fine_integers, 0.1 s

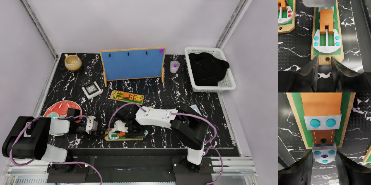R 164 -56 24, 2 -1 -100, 100 2 2, 38. L 163 146 25, 2 -96 -29, -100 -2 -2, 22. Camera -124 -21 889, 54 -2 -84, 0 -100 2
16442,-5641,2393,21858,22314,148,3785,16285,14578,2515,14361,-14237,10812,2156

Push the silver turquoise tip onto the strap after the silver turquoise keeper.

16343,-5442,2400,21889,22301,74,2618,15607,14860,1666,14837,-14312,10382,2200
